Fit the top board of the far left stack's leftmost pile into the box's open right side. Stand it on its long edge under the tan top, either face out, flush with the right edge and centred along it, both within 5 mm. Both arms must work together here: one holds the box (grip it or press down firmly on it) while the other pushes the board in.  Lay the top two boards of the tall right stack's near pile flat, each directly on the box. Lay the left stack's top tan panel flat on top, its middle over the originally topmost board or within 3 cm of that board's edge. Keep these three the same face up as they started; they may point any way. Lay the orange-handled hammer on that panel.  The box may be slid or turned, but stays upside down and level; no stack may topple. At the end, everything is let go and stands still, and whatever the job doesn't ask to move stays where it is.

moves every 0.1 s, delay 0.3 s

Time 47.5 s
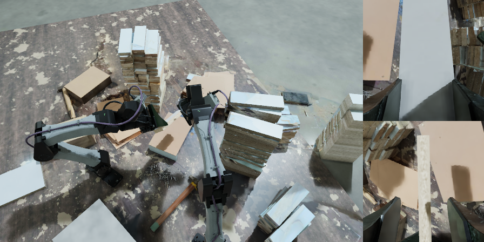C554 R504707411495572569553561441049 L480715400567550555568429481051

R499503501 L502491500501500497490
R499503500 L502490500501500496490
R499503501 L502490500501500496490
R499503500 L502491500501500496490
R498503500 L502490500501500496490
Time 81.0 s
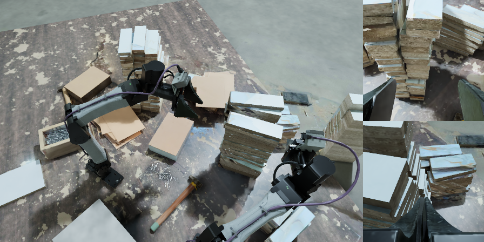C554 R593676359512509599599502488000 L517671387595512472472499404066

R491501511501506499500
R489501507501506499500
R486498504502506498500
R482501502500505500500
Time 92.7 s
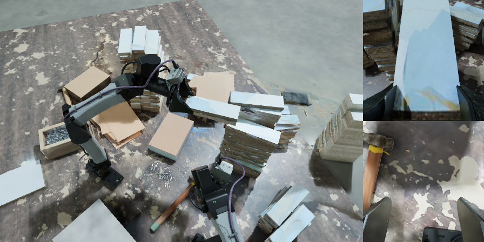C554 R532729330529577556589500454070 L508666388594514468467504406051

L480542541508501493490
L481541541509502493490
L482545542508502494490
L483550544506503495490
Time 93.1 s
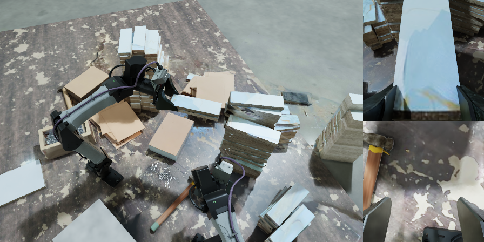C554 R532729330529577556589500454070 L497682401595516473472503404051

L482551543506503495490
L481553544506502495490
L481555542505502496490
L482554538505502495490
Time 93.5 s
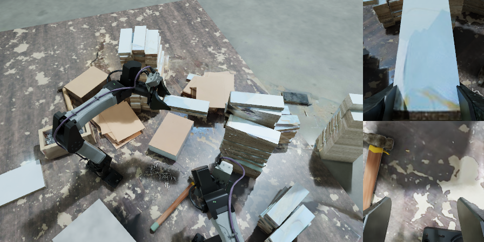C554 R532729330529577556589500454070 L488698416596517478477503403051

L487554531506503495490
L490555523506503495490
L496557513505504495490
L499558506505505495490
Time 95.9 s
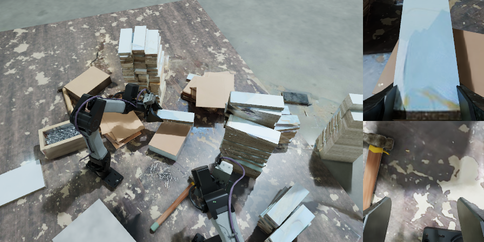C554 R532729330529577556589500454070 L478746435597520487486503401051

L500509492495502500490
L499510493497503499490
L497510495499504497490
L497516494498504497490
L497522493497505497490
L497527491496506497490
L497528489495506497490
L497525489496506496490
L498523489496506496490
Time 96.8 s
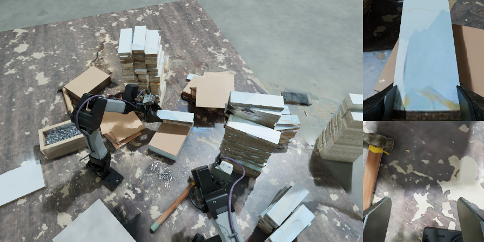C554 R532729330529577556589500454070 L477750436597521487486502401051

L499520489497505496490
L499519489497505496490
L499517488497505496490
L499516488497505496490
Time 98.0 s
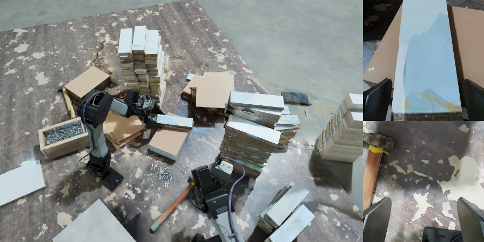C554 R532729330529577556589500454070 L477758436597518484483502401077

L497516488493502501500
L496514489491500503500
L495512491488498506500
L495508490488498506500
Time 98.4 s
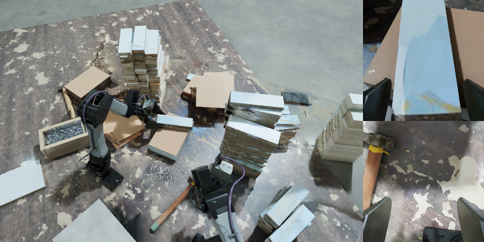C554 R532729330529577556589500454070 L477757436597517484483504402077

L495504491489498506500
L496498494492499504500
L496495496494499504500
L496497495494499503500
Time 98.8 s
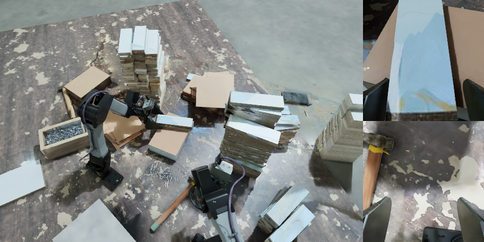C554 R532729330529577556589500454070 L476758434597518483483499401077

L496498495494499503500
L496502496495499503500
L497503497495499503500
L497505497495499503500
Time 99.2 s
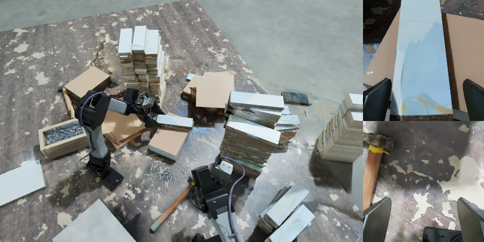C554 R532729330529577556589500454070 L476754434597519483483498401077

L497506496495499502500
L500506498498499501500
L502505500500499501500
L502505500
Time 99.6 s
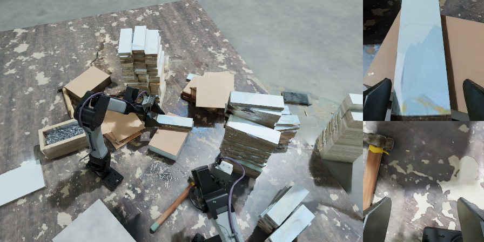C554 R532729330529577556589500454070 L476753435597519483483498401077

L501506499
L500507499
L499507499
L500507498
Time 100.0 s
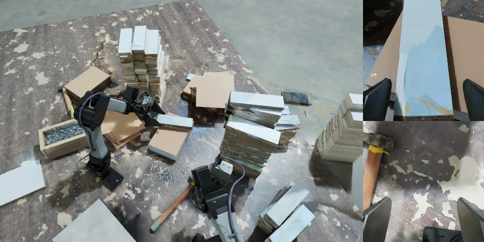C554 R532729330529577556589500454070 L476752435597519484484500401077

L500507498
L500507498
L499507498
L499507498497499501500
L499507498497499501500
L500507497497499501500
L500508496497499502500
L500508496497499502500
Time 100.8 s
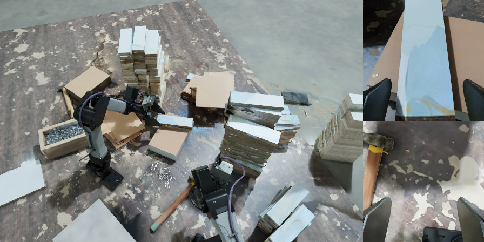C554 R532729330529577556589500454070 L476752436597519484484501401077

L499508496496499502500
L499508496496499502500
L499508496496499502500
L499508496496499502500
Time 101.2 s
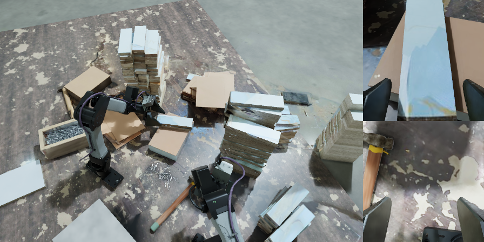C554 R532729330529577556589500454070 L476752436597519484484501401077

L499508496496499502500
L499508496496499502500
L499508496497499502500
L499508496497499501500
L499507496
L499507496
L499506497
L499506497
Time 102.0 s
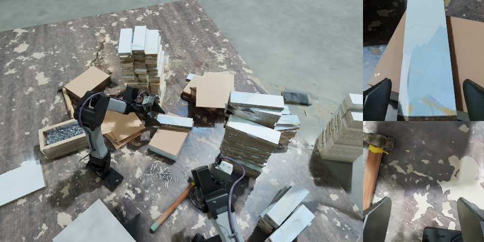C554 R532729330529577556589500454070 L476753436597519485485500401077

L499507496
L499507496
L499507496
L499507496
L499507496
L499506497
L500504498
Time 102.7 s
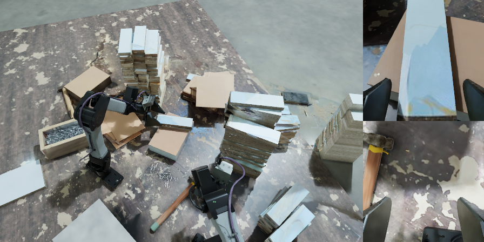C554 R532729330529577556589500454070 L476753436597519485485500401077

L500504499
L500504499
L500504499
L500502499
L500500500500500500500
L500500500500500500460
L500500500500500500460
L500500500500500500460
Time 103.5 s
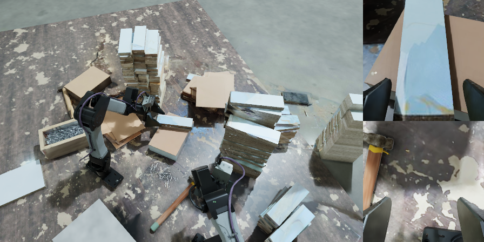C554 R532729330529577556589500454070 L476753435597519485485499401077

L500500500500500500460
L500500500500500500460
L500501500500500500460
L501490499500501499490
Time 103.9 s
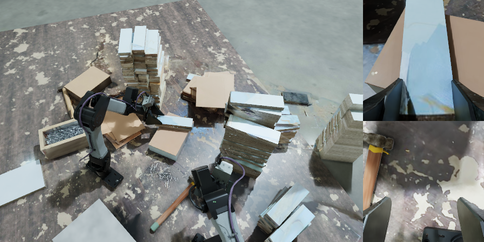C554 R532729330529577556589500454070 L476753435597519485485499401051

L501479499
L501476496502500499490
L502473493504500498490
L501477482505500498490
L499486469503500498490
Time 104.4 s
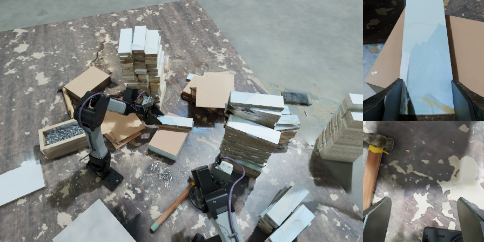C554 R532729330529577556589500454070 L476752435597519486486499401051

L497493460502501498490
L497493460503501497490
L499494467506501496490
L500496472507501496490
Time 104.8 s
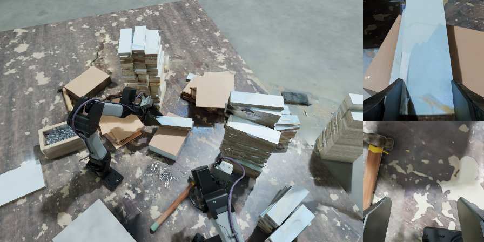C554 R532729330529577556589500454070 L475749426597520487487500401051

L502506484505501497490
L502515494503501498490
L503515501502501498490
L503515502
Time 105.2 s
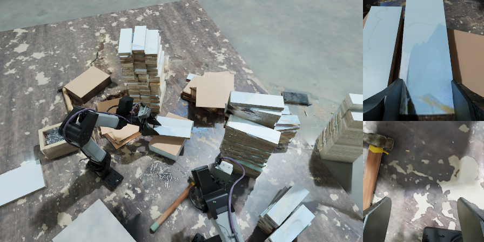C554 R532729330529577556589500454070 L473751415597519486486500401051

L503509502503501498490
L503506501503501498490
L502505501
L501505499
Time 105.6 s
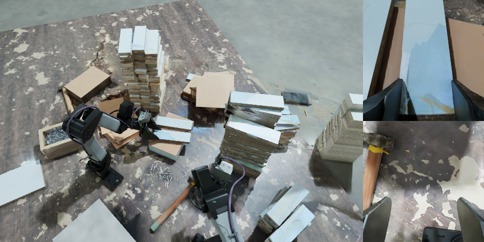C554 R532729330529577556589500454070 L473757414597520486486499401051

L501505499500501500523
L501505498500501500523
L501505498500501500521
L501504499
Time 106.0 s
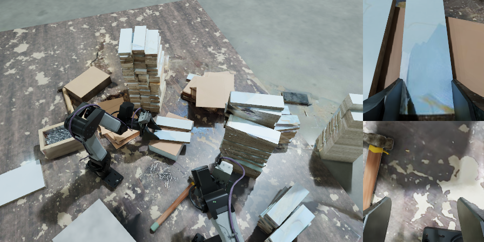C554 R532729330529577556589500454070 L473757415597518487486501401051

L501504498
L500504498
L500504498
L497497496498502501500
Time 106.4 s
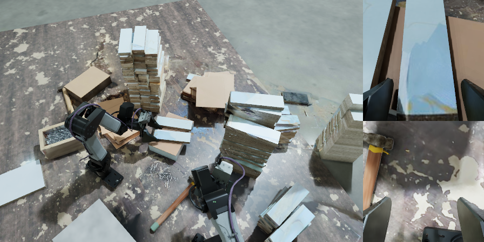C554 R532729330529577556589500454070 L473758415597518487486501401073

L494490495496504501500
L491479494495504501500
L490468496497504500500
L491465498499503499500
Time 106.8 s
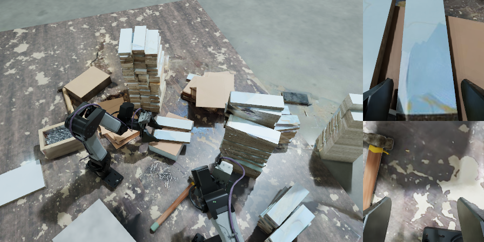C554 R532729330529577556589500454070 L473758414597519486486499401073

L492468497499503499500
L494476497499503499500
L496480499500503498500
L498486499500503498500
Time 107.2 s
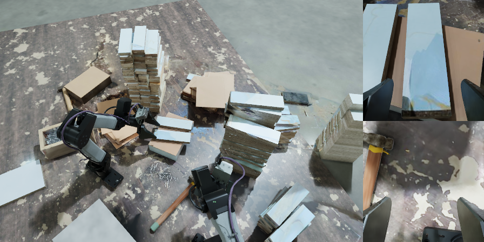C554 R532729330529577556589500454070 L470748415597519486486501401073

L499489499500503498500
L500495499500502499500
L501499500499501500500
hold
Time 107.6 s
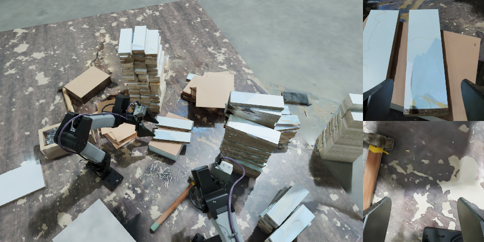C554 R532729330529577556589500454070 L469746415597519486485500401073

hold
hold
hold
hold
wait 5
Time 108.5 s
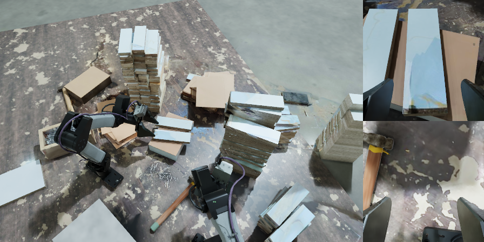C554 R532729330529577556589500454070 L470746415597519486485499401073

hold
hold
hold
hold
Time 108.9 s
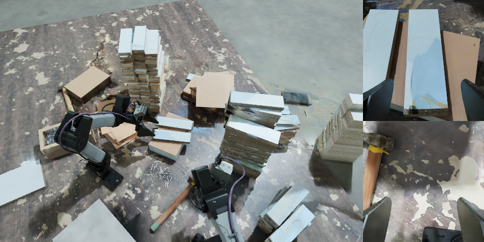C554 R532729330529577556589500454070 L470745415597519485485499401073

L491505503494494503500
L483511506488487507500
L470508518482478508500
L462504527478471510500
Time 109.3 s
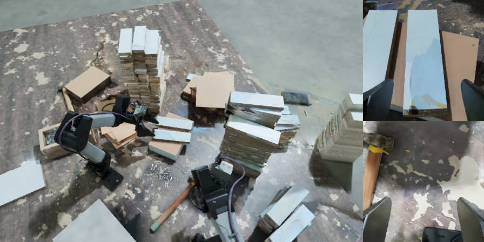C554 R532729330529577556589500454070 L469745415597519485485498401073

L455505529476466510500
L453507528474465510500
L452512526472465510500
L451517526470465510500
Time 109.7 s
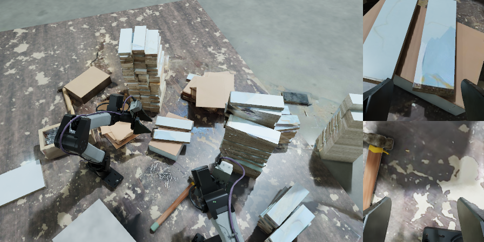C554 R532729330529577556589500454070 L459746423597524505509481402073

L450517526471465510500
L449517525471465510500
L449517525472464511500
L448516525472464512500
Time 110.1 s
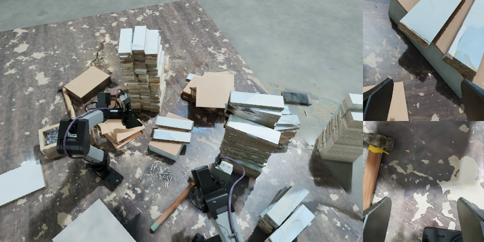C554 R532729330529577556589500454070 L444748432589535530543461418073

L447516527472464514500
L446516529472463515500
L450518529472464517500
L454518528472466518500
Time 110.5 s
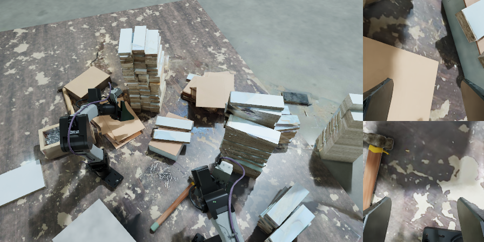C554 R532729330529577556589500454070 L429750441572552546570451448073

L456518530473467520500
L456518531474467522500
L462517529477470522487
L468517527480472522487
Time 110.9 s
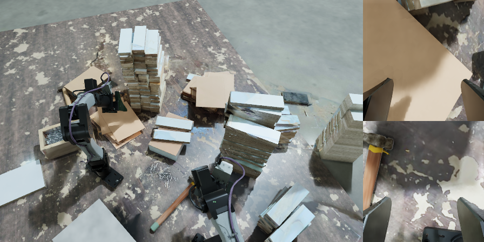C554 R532729330529577556589500454070 L416753453548573549587455483073

L474517522483475522473
L478517520485477522480
L480516518486479522468
L481516518487480522479
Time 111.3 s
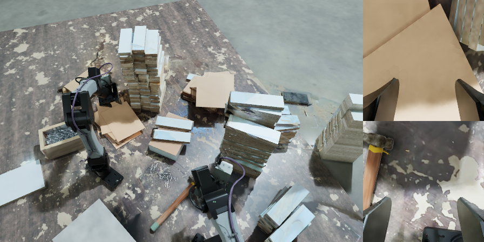C554 R532729330529577556589500454070 L408756465522588542595471510053

L483515516489482521475
L484513514490484519487
L487510510493488515486
L489508507495491512495
